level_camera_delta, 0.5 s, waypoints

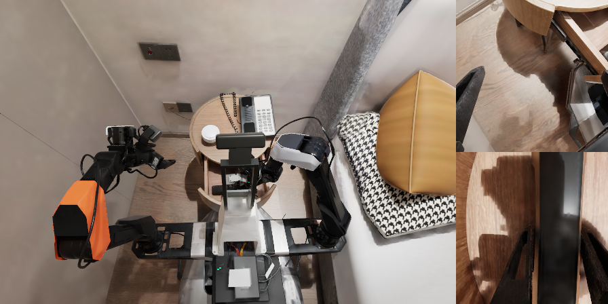R 22 937 314, -52 85 0, -3 -2 100, 37. L -248 702 368, 39 77 51, 80 0 -61, 100. Camera 992, -2 88 47, 100 2 0

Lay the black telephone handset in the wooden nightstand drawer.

R502509499498499500463 L499500503500501500501
